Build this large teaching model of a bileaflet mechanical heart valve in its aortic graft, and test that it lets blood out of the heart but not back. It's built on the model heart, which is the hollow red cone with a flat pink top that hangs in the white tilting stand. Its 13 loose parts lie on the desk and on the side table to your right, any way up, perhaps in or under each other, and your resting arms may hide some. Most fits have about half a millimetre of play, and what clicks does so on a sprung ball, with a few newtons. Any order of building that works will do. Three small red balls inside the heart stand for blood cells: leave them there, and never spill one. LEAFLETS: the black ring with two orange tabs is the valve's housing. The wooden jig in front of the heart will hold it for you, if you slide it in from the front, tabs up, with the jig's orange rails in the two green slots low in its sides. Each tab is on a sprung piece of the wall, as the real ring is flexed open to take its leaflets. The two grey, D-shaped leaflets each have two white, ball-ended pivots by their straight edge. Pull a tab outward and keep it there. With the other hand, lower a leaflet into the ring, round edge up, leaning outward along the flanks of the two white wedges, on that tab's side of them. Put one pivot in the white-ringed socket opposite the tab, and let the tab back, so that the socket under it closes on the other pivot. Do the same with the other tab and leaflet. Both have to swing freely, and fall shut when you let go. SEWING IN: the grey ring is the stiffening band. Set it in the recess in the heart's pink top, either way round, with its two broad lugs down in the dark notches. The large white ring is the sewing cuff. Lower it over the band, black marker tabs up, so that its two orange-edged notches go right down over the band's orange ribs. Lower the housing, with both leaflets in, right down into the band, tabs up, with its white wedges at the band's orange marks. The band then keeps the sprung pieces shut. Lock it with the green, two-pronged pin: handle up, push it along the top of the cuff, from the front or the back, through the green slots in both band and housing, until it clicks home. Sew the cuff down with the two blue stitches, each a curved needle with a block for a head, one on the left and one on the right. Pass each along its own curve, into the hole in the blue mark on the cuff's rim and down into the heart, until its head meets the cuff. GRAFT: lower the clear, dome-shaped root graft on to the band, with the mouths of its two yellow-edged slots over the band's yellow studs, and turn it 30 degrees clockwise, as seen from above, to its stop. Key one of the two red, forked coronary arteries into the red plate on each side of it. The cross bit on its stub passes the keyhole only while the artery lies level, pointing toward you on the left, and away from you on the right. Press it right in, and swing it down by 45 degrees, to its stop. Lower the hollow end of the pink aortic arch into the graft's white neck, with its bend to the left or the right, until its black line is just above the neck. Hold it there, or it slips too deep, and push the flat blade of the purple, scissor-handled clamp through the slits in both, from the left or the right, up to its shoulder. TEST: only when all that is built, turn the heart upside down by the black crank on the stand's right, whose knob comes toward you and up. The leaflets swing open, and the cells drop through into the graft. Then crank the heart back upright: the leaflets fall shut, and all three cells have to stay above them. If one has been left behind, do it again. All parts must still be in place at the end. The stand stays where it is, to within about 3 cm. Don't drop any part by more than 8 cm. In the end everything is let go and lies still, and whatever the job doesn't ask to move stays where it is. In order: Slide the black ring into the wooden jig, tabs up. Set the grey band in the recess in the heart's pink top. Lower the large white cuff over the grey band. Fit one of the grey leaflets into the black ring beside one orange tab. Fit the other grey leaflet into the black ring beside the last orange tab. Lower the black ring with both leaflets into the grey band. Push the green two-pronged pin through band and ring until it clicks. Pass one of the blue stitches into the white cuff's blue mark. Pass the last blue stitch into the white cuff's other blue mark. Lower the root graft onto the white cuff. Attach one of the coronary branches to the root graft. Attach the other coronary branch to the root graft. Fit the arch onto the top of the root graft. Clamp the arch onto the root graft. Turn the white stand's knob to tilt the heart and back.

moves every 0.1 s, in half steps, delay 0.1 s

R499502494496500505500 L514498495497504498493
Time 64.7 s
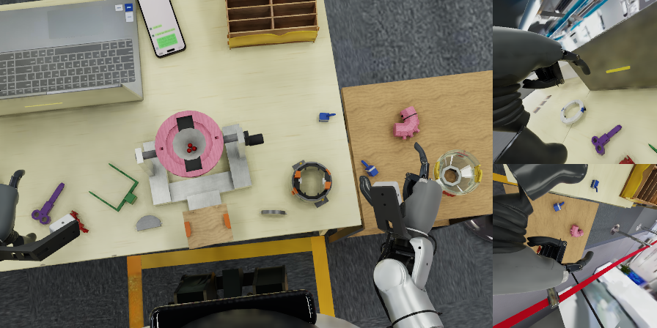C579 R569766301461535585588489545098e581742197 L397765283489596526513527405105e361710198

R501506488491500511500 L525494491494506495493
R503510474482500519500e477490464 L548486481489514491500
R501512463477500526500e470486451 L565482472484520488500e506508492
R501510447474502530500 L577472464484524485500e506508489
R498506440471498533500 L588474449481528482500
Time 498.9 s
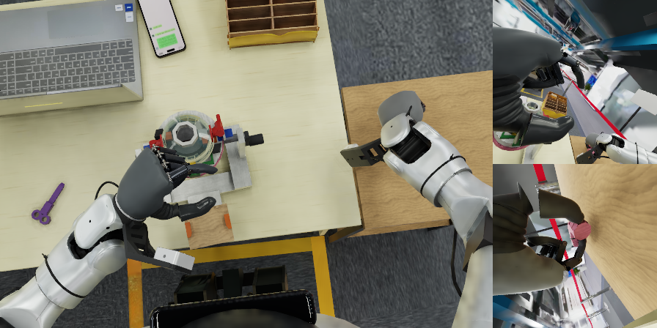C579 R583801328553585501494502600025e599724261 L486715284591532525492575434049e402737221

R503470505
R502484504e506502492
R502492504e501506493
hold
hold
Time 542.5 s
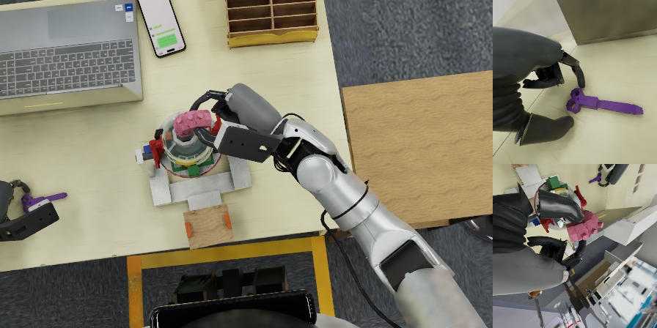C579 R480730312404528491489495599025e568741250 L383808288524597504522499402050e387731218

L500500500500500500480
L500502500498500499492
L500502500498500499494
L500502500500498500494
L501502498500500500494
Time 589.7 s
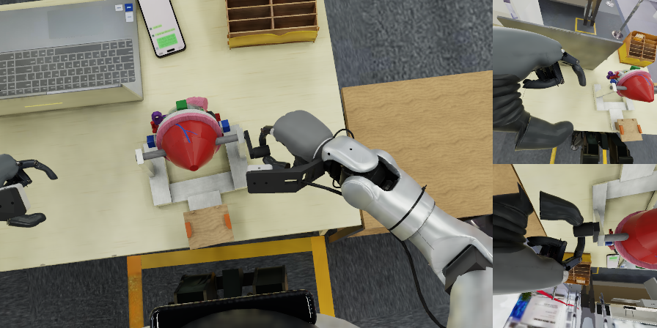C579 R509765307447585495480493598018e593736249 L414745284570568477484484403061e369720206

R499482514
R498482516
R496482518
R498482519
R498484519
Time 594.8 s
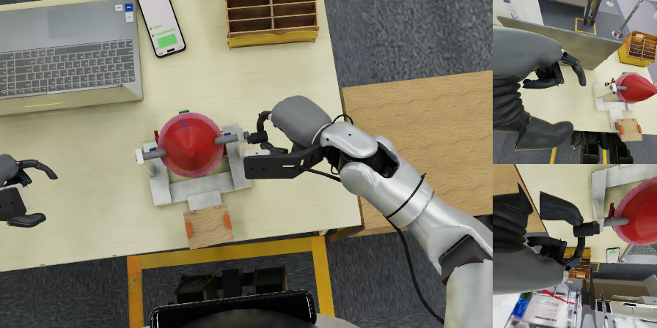C579 R508760312446584497481491598018e591735252 L414745284570568477484484403061e369720206

R506512482
R506514482
R506516482
R505516484
R505516484
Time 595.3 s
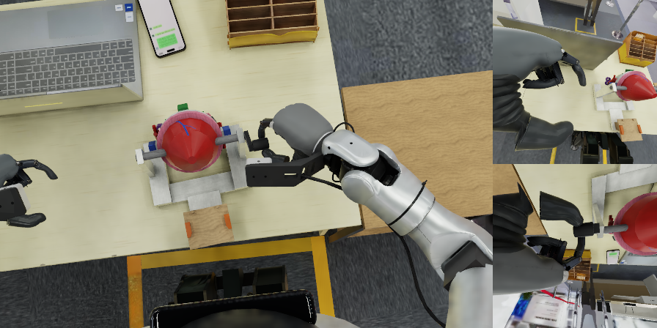C579 R509762309445584498481490598018e593735250 L414745284570568477484484403061e369720206

R506518482
R506520482
R505522484
R507522485
R507524485
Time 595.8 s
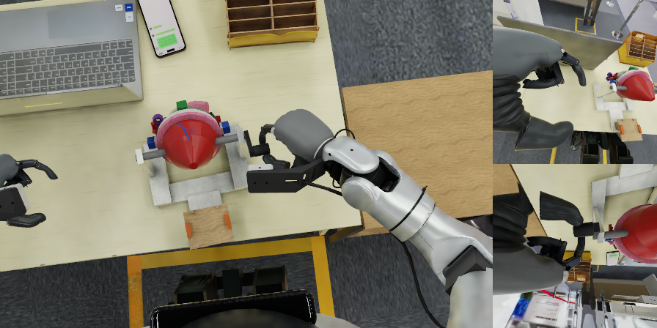C579 R509764307445584498481490598018e593736248 L414745284570568477484484403061e369720206

R505526487
R505526487
R504526488
R505526491
R503526492
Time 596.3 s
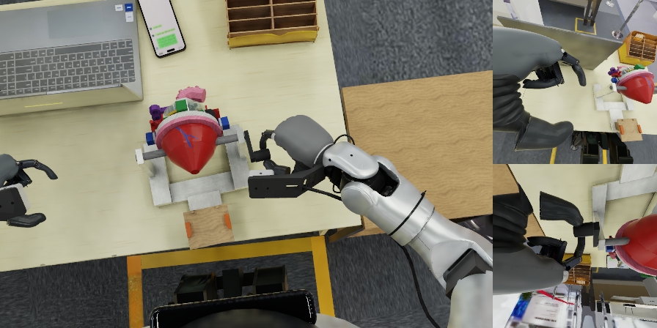C579 R509768306445584497481491598018e594736247 L414745284570568477484484403061e369720206

R504524495
R504520495
R504520498
R503520500
R503520500
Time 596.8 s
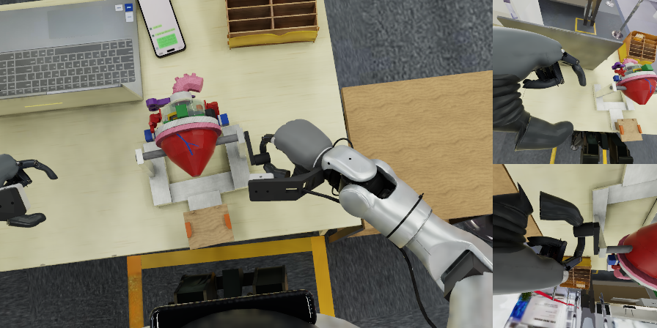C579 R509772305446584497480491598018e593737246 L414745284570568477484484403061e369720206

R502518501
R502518501
R502518504
R502518504
R501516506
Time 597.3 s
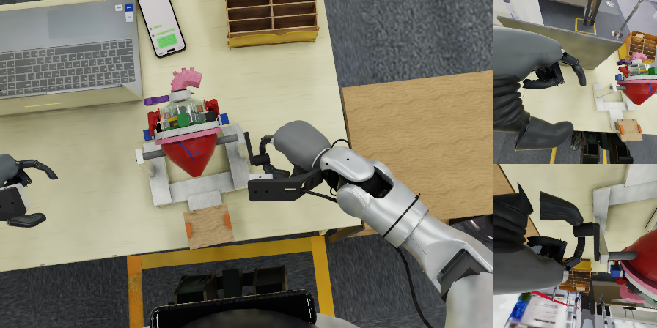C579 R509776306446584496480491598018e591738246 L414745284570568477484484403061e369720206

R501516506
R501516508
R501514508
R501512508
R500512510
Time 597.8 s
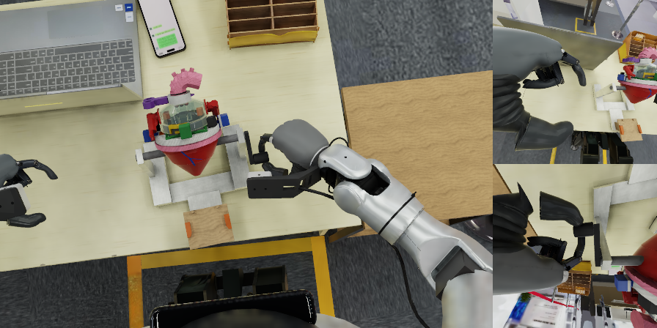C579 R509779307446584496480492598018e589738247 L414745284570568477484484403061e369720206

R500512510
R500512513
R500510513
R500508513
R499508514
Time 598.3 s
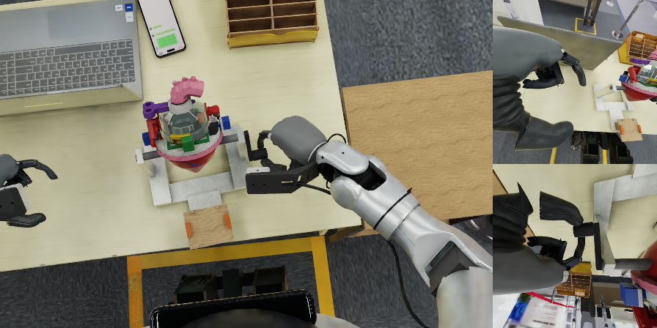C579 R508782310446584496480492598018e587738249 L414745284570568477484484403061e369720206

R499508514
R499506514
R499504514
R498504516
R498504516
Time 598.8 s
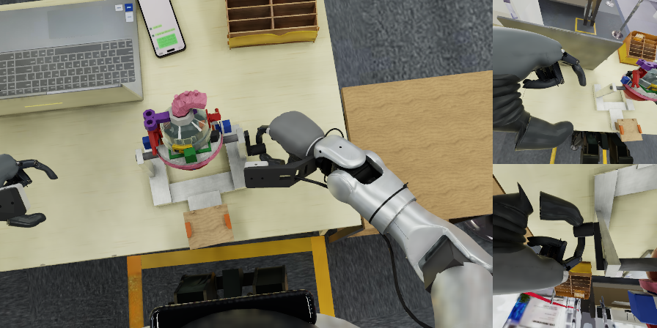C579 R508784313446584496480492598018e584738251 L414745284570568477484484403061e369720206

R498502516
R499500512
R500500510
R500500510
R498500509
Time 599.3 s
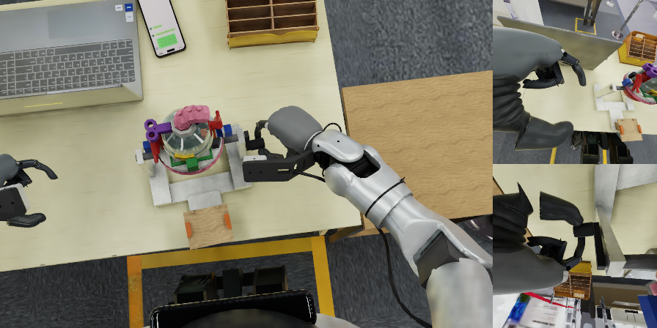C579 R507785316446584496480492598018e582738253 L414745284570568477484484403061e369720206

R498500509
R498500509
R498500509
R499500507
hold
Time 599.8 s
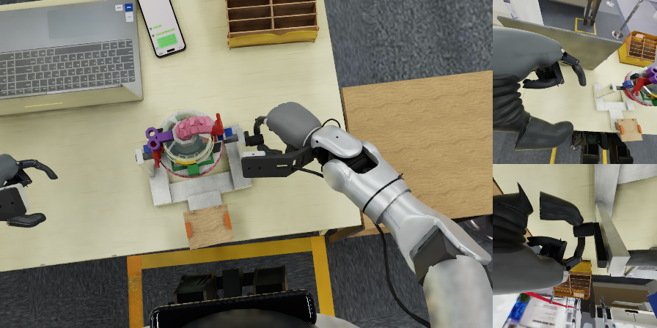C579 R507785318446584496480492598018e581737254 L414745284570568477484484403061e369720206

hold
hold
hold
hold
hold
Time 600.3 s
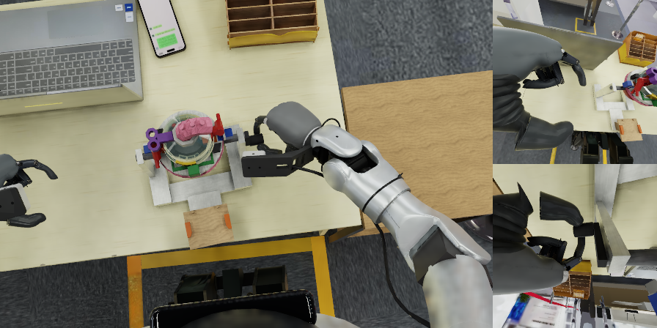C579 R507785318446584496480492598018e580737255 L414745284570568477484484403061e369720206

hold
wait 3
L512508497499504504500
L527516495498506509500
L555528492498514519500
L574536490498520529500
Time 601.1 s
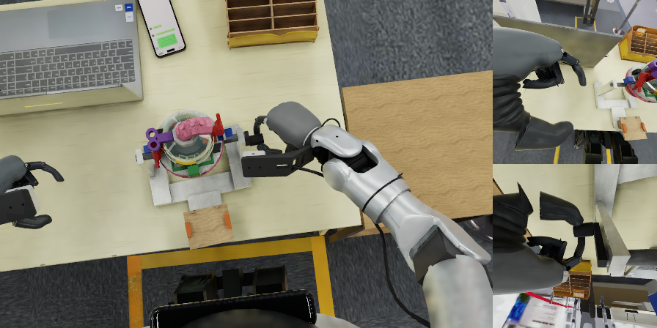C579 R507785318446584496480492598018e580737255 L418748283564572474481482403061e370721207

L588530495506522538500
L594526500513524545500
L593508507520522546500
L586492517527520544500
L572480521530516536500
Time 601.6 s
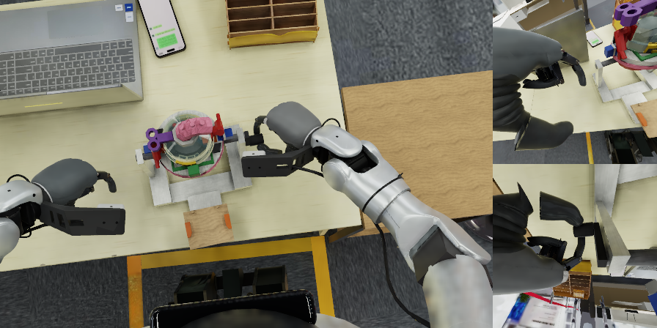C579 R507785318446584496480492598018e580737255 L438757281524593471472478407061e378726217

L561470523532512530500
L547468521527508524500
L539468518522506517500
L527476514519504512500
L521480509512502507500
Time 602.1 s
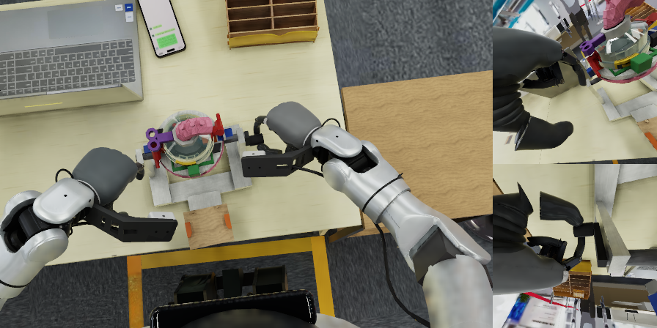C579 R507785318446584496480492598018e580737255 L450752286498600493468492406061e387729226

L512490504505500504500e519508502
L507496501e512508497
L505500497
hold
hold
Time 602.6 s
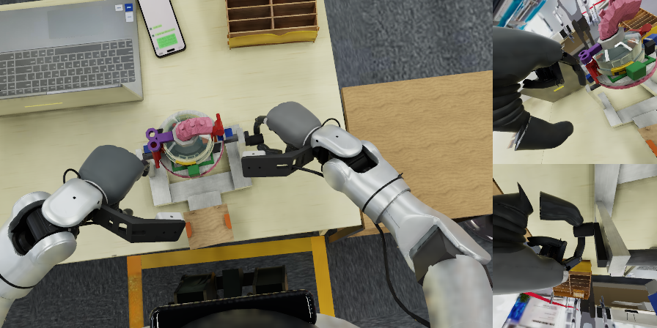C579 R507785318446584496480492598018e580737255 L452750287495600496468495405061e390730227

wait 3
L501504498506500505500
L503510500511500509500
L505514494519500515500
L503514492525498520500e514516476
L506508489523498516500e519520472
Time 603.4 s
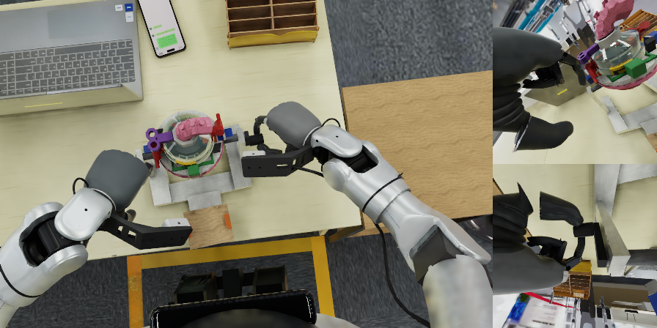C579 R507785318446584496480492598018e580737255 L452752287486599508469503405062e390730226

R502500501 L514504485517498511500
L509500492514498508500
L507498495509500505500
L502498497e514510485
Le513510487
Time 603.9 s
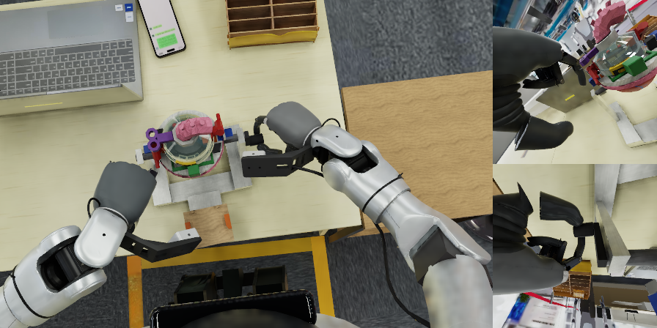C579 R507785318446584496480492598018e580737255 L453752285477595521469514406062e393733222

L507504495
L504502498
L502502497
hold
hold
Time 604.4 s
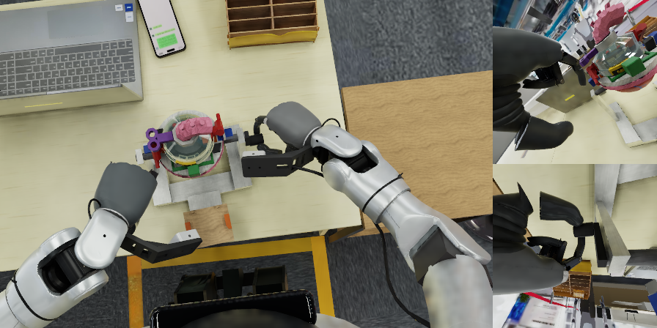C579 R507785318446584496480492598018e580737255 L454752285477595521469513406062e394734221

hold
hold
R501500498502500501514
R501498498502500501508
R501498498500500500529
R500498497500500500523
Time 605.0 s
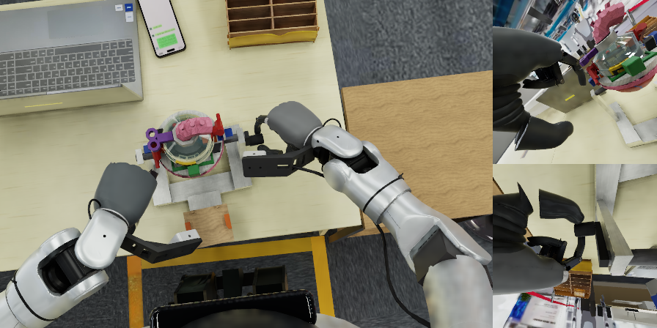C579 R507785318446584497481491598027e581737254 L454752285477595521469513406062e394734220

R498498496499500502512
R498500496
R498498496
hold
hold
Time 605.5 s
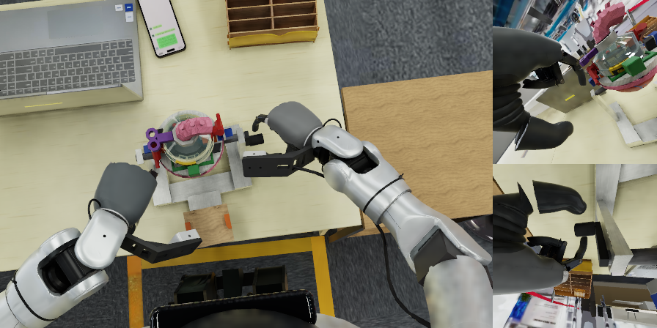C579 R507785318446584497481491598043e581737254 L454752285477595521469513406062e394734220

R510486500500500500505
R519470502500498500505
R530456503
R535448504
R530454503
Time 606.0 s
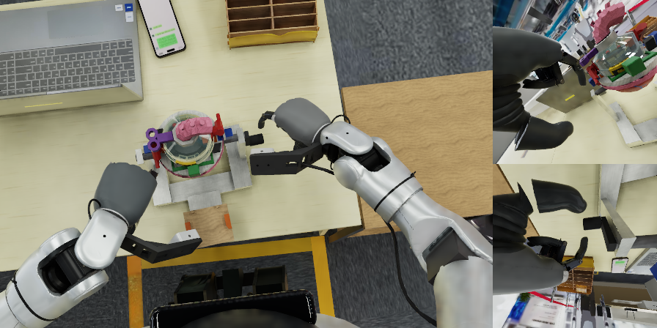C579 R512776318446584496480491598045e587736254 L454752285477595521469513406062e394734220

R524466501
R513482500
R504496501
hold
hold
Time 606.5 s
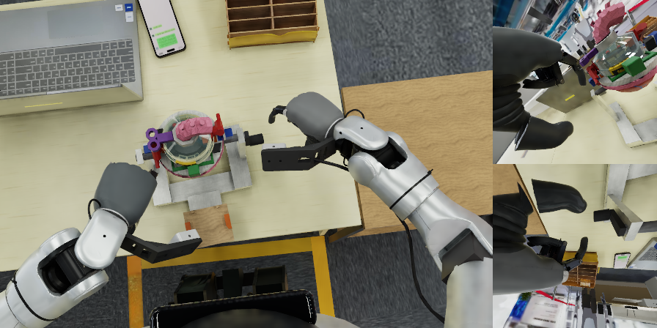C579 R515772318446584497480491598045e591734253 L454752285477595521469513406062e394734220

hold
hold
hold
hold
hold
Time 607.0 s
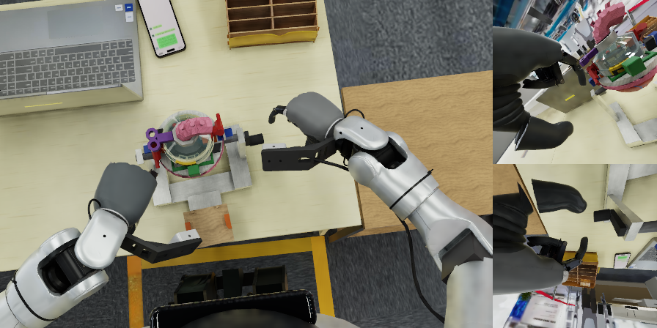C579 R515772318446584497480491598045e591734253 L454752285477595521469513406062e394734220

hold
hold
hold
hold
hold
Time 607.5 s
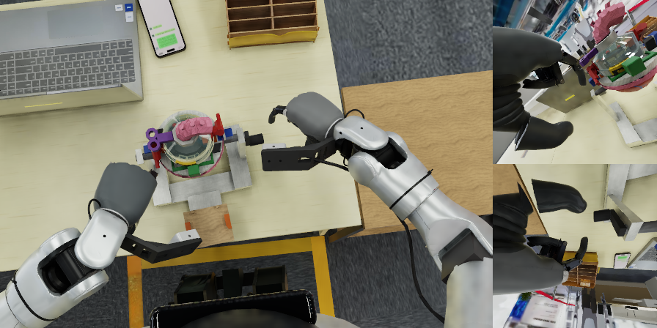C579 R515772318446584497480491598045e591734253 L454752285477595521469513406062e394734220

done
